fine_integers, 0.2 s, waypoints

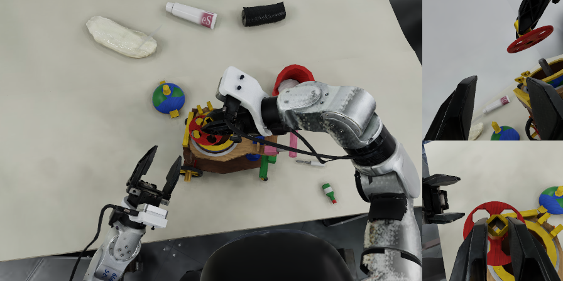R 312 26 213, 20 82 -53, 92 -35 -18, 16. L 275 104 177, 73 -55 41, -30 -79 -54, 44. Camera 94 49 686, 37 -5 -93, -13 -99 0
31195,2617,21317,-19410,-11992,-9005,1577,27503,10409,17686,13614,-10187,26224,4427

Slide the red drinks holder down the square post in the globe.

32916,1078,19951,-21021,-12687,-9336,0,28877,11255,17772,14626,-10061,24022,4159
